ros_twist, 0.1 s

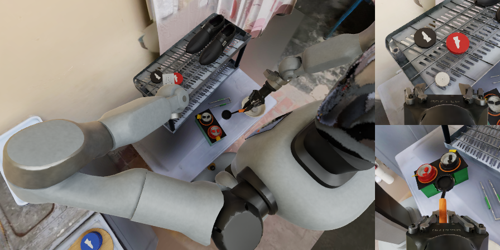R 235 -251 151, 5 65 -76, 85 -43 -31, 17. L 462 72 315, 45 -20 -87, -51 -86 -7, 72. Camera 88 256 1091, 27 -21 -94, -62 -79 0

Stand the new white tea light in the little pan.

right_twist: {linear: {x: 0.019, y: 0.026, z: -0.007}, angular: {x: 0.10, y: 0.08, z: -0.05}}
right_gripper: {position: 0.000}
left_twist: {linear: {x: 0.000, y: 0.000, z: 0.000}, angular: {x: 0.00, y: 0.00, z: 0.00}}
left_gripper: {position: 0.073}
